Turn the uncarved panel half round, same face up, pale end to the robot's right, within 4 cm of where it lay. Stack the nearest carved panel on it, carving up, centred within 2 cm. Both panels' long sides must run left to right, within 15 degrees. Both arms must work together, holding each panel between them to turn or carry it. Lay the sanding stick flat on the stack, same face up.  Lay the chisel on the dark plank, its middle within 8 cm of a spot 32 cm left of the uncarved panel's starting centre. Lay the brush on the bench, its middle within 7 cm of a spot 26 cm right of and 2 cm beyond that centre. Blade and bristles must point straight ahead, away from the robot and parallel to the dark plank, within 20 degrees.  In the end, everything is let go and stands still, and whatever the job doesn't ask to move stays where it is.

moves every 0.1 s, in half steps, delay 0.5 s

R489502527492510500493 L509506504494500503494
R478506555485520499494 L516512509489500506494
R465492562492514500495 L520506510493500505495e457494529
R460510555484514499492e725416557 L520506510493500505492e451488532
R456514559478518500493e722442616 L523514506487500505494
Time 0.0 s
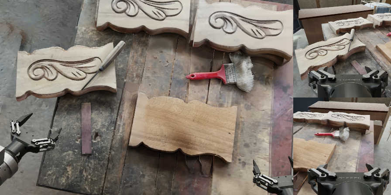C572 R588770289492558581599500510102e561731146 L425768316539556573589498454102e394722171

R461510552482516499495e673468626 L522508508491500504500
R462510556480520500492e636508657 L522510508491500506493
R461508564482522499493e587552679 L523516506487498507493e391422582
R472500556490516500495e545552640 L518514501489500506495
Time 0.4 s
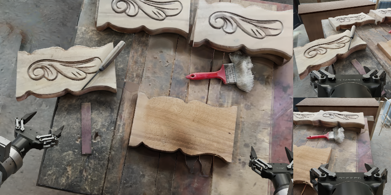C572 R587770298503563578600500496095e579728151 L427770318535562570590499456096e388722176

R473500560490516502493 L518514501491500506493
R474508564486524503494 L521518504487496507494
R470500559493516505495e482558621 L521512502491500504495e448456579
R470502557493518505493e544472642 L519510503491500506493e461472575
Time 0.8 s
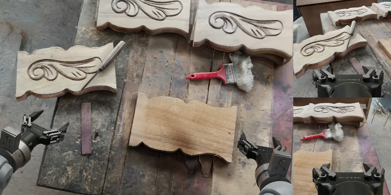C572 R581773308513573568598501481087e607725174 L430773320532568565591498458088e375716186

R481508561487528505494 L519518503487494507494
R491502549492518500500 L517510505493498505500
R505504548489524498494e557346660 L519510503493496503493e476472578
R495508558486530501495 L521518502489492504494e470456612
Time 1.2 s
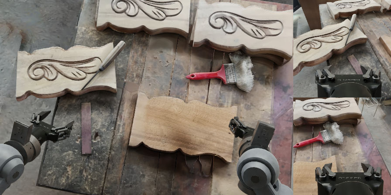C572 R576774319521579558594500466079e609738202 L434776321528575560591498459080e361708202

R490506573488534502492e488366671 L521520504487492507491
R490504577490536502494e463394648 L519520503487490507494
R491506571492536502492 L516518501489490506492e497448625
R488510563493536503495 L516520499491490506495e512528563
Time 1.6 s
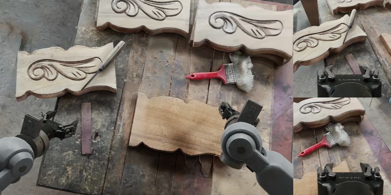C572 R570776328524584549588502453073e619723232 L437778322524580556593499462073e356704218

R484514556493536507494e446468580 L512520498491486506494
R486514554495538507500 L523518494490484500500
R489514549497538505494 L519514494494484499495e524564520
R484518544495538505500e445490555 L515516493494486501500e520540529
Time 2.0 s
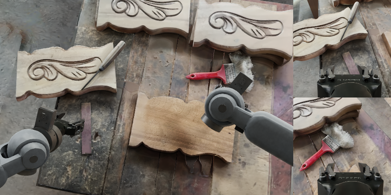C572 R566778339530589535574500433064e618701261 L442782322517585550595498469064e352698240

R487518541497538505500 L512516490494486501500
R491518538499536504500 L511514492496484501500
R496514523498522502500 L507508495498490500500e508510523
R497512517498520500500 L507508493498492500500e503494526
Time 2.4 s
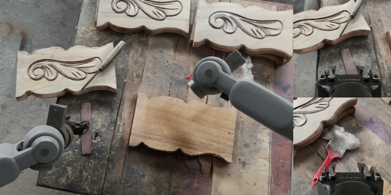C572 R562781349533592522555500416058e607696276 L445786321510589545598500480057e357711246

R496514513498524502500 L501508494498490500500
R495512515500522502500 L506508491498490498500
R498508511500514500500 L503504495500494500500
R497510507500512500500 L503504495500494500500e501496516
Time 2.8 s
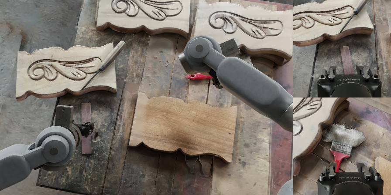C572 R559785356534593512533500406055e598696285 L447789319504590543599500490055e361719249

R497510507500514500500 L501504496500492500500e502494520
R497510507498516500500 L501504494498494500500
R497510507498516500500 L503506493498494500500
R500510508500516500500 L503506495500492500500
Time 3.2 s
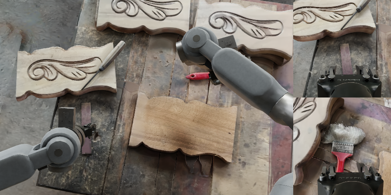C572 R558787359534594507520500402055e593696288 L447790318502591542600500496055e362720253

R501506504500510500500 L502504498e502498510
L500500498e498490511
hold
hold
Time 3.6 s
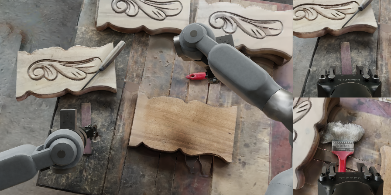C572 R557789360534594503510500401055e589697291 L448791317500591542600500501055e362721255

hold
R500504502 L500504500
R499508504 L502510500
R499512506500498500500 L500512500
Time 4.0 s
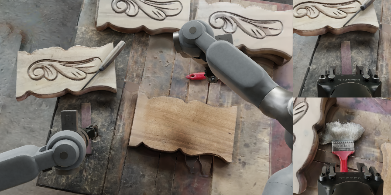C572 R557790361534594501505500400055e587697292 L448791316498591542600500504055e363721256

R499514504 L502514498
R501512504500496500500e499522496 L500512500e501492514
R500512502e499524494 L500514500e499488516
R498514498 L496512503
R502512500 L498512500
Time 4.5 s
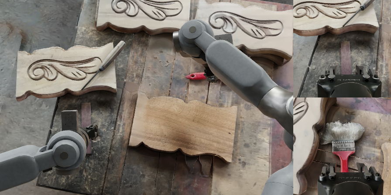C572 R557791362534594501504500400055e586698292 L448792316499591542600500504055e363721256

R500510502 L498512500
R500512502 L498514498
R500512502 L498514498e500494510
R500512502 L498514500e500494512
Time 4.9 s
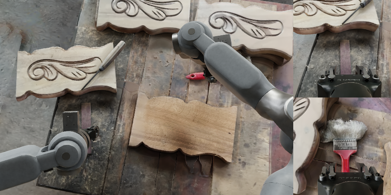C572 R557793362534594502506500400055e586701291 L449794316499591542600500504055e363721257

R500512502e497524494 L498514502
R500500500 L500500500
R500500500 L500500500500500500500
hold
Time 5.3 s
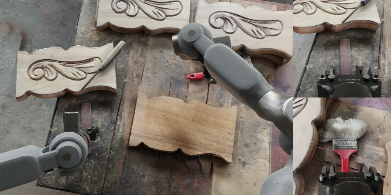C572 R557796362534594502506500400055e585702291 L449796316499591542600500504055e363721257

R505500503
R502498502
L498500498
R500498500502500498460 L498500500500500500460
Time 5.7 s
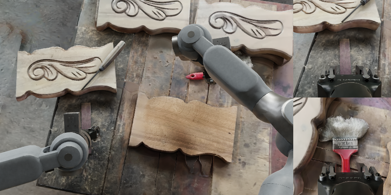C572 R557797362534594502506500400055e585705291 L449797317499590543600499504055e363720258

R500498500502500498460 L500500500500500500460
R500498500500498500460 L498500500500500500460
R500498500500500500473 L498500498500500500471
R500500500500500500477 L500500498500500500471
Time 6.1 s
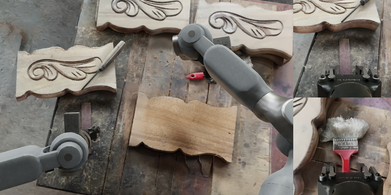C572 R557797363534594502506500400055e585705291 L449797317499590543600499504055e363720258

R500500500500500500477 L500500500500500500471
R500500500500500500477
R498484488 L500480500
R495468476 L500460500
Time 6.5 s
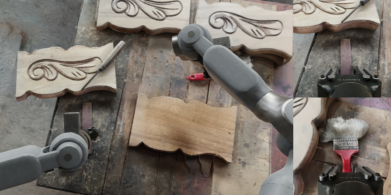C572 R557796362535594502507500400023e585704291 L449797317499590543600499503030e363720258

R496430470 L503426506
R495404464 L505406507
R501430484 L508432509
R504474497 L505472507e498488513
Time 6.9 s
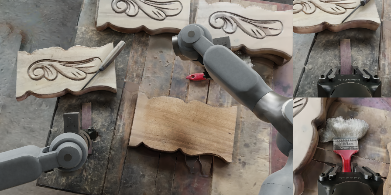C572 R557796362534594502506500400023e586703291 L449797316499590543600499504030e363719258

R504504497 L502496502e500490508
L502496502
L502496502
L503496504
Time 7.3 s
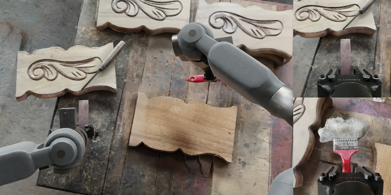C572 R555783356534594502506500400023e590690291 L448784316499591542600500504030e362716260

L502498502
hold
R520498488500484500490 L496494519500516500490
R540496474500470500490 L487490539498530500490
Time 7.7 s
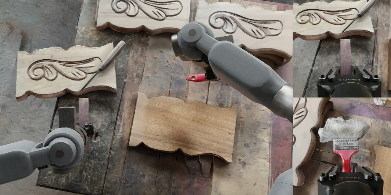C572 R556782356534594502507500400023e591687291 L449783316499590543600499504030e361714261

R550496466500464500490e575516443 L473488552498534502490
R546494465500462500490e572522439 L475490552500534502490
R539498460498462502490 L475492550500534502490
R540496464500462502490 L475492552500534502490
R542496465500464500490 L473492552500532502490
R546496463500464500490 L473494550504530501490
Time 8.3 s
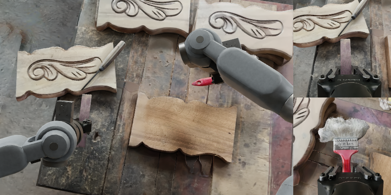C572 R561781353534594507520500402023e598687286 L448781320506591541599499488030e358706260

R526496477500478500490 L475498531499518504490
R528496476500478500490 L479502526500516502490e501444514
R512496488500482500490 L489498518494518503490e509428535
R530498476500480500490 L478496535495528505490e516404542
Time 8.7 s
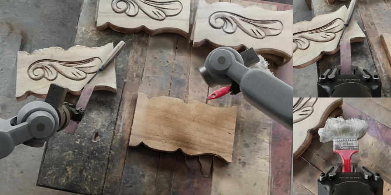C572 R570781346531594515545500411023e611688274 L446779330517591538593498462030e355694258

R531496472500468500490 L470494546495540505490e524380550
R549496460500466498490 L449490563498548509490e527376548
R543496461500464500490e538498413 L423488578500552510490e531374543
R542498462500464500490e536500410 L406488583500550512490e534380540
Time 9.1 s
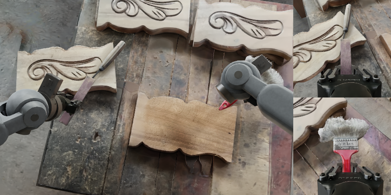C572 R577781342527594521560500420023e619686264 L444778335522590537587499450030e354684261

R543500459500464500490 L409490578500544512490e541400543
R541500458500464500490 L437496567502536508490
R540502456500466500490 L465504551501534504490
R538502456500466500490 L470508546500534502490
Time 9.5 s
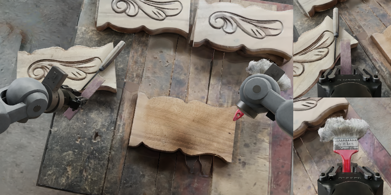C572 R584780336522594526576500436023e626685251 L449778339532590530575496433030e357674268

R533508449498464500490 L470514544500534500490
R530512443498464500490 L472518546502534500490
R515528442500472500490 L477520541502528502490
R504538448500482500490 L480520532502520502490
